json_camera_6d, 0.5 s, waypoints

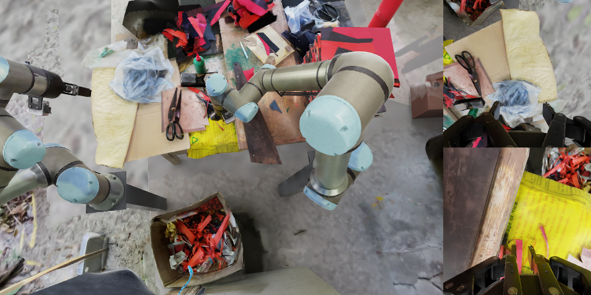R 17 -138 1131, 10 25 96, -90 44 -2, 21. L -478 -188 822, 9 -8 99, -98 -19 7, 71. Camera 1043, -1 -28 -96
{"right": {"position": [0.017, -0.138, 1.131], "rotation": [0.425, 0.864, -0.270, -0.899, 0.437, -0.017], "gripper": 0.021}, "left": {"position": [-0.478, -0.188, 0.822], "rotation": [-0.186, 0.978, 0.099, -0.978, -0.194, 0.072], "gripper": 0.071}}

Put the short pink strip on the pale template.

{"right": {"position": [0.023, -0.132, 1.147], "rotation": [0.449, 0.855, -0.259, -0.888, 0.459, -0.026], "gripper": 0.021}, "left": {"position": [-0.478, -0.189, 0.822], "rotation": [-0.185, 0.978, 0.099, -0.979, -0.192, 0.073], "gripper": 0.072}}
